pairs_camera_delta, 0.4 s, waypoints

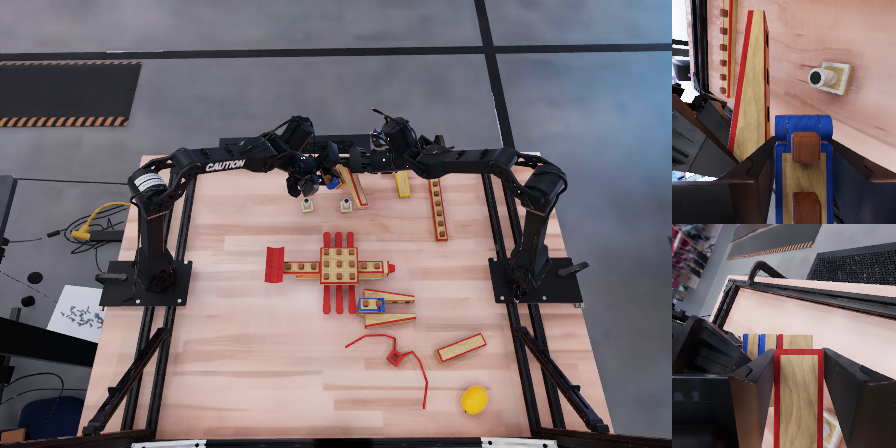R 37 -160 1069, -80 -2 60, 60 -8 79, 31. L -11 -123 1071, 71 23 67, -68 47 56, 31. Camera 1024, 0 -42 -91

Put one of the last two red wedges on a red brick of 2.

R: position x=-5 y=+3 z=+3 rotation rx=-0.1 ry=-0.2 rz=+0.1 grip=-31 | L: position x=+0 y=-1 z=-2 rotation rx=+0.2 ry=+0.2 rz=-0.1 grip=-31
